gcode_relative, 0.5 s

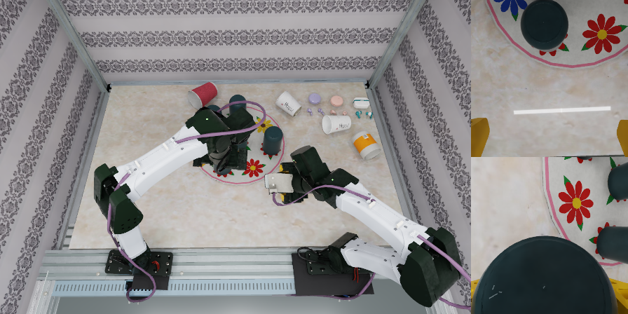R 220 -142 120, 40 38 -83, 89 3 45, 67. L 246 50 210, 25 1 -97, -7 -100 -3, 92. Camera -162 -1 955, 50 1 -87, 0 -100 -1

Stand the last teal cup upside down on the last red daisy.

T1 G91 G1 X43.6 Y7.0 Z3.0 A15.4 B5.7 C-12.7 S60.0
T2 G91 G1 X0.0 Y0.0 Z0.0 A0.0 B0.0 C0.0 S93.0
